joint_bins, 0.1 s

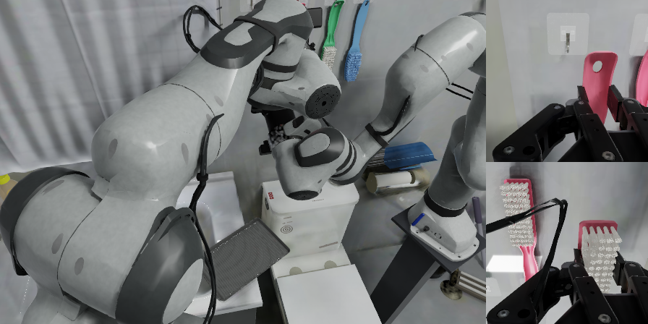R joints 44 9 33 -123 -101 73 129, 400 -52 466, 91 -33 26, 34 94 -1, 31. L joints -36 -14 -23 -116 95 141 75, 406 -52 602, 94 -33 -8, -33 -94 1, 26. Camera -257 423 966, 61 -36 -71, -51 -86 0

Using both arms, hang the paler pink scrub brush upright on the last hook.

128 128 128 128 128 128 128 0 128 128 128 128 127 128 128 0
